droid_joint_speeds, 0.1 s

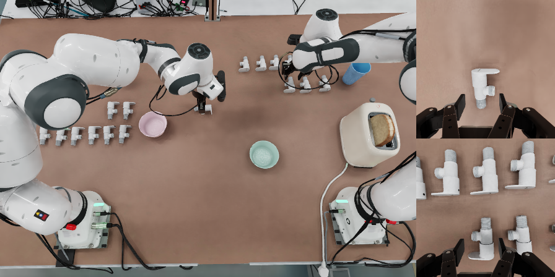R joints 13 27 4 -117 -1 144 22, 567 -349 59, -1 0 -100, -6 -100 0, 58. L joints -29 34 -20 -108 18 139 30, 434 66 58, 0 -1 -100, -100 -1 0, 58. Camera -88 40 1025, 35 0 -94, -1 -100 -1

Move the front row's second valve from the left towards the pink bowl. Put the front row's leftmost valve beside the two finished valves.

[0.00, 0.00, 0.00, 0.00, 0.00, 0.00, 0.00, 0.35, -0.01, 0.01, 0.00, 0.01, 0.00, 0.00, 0.00, 0.35]
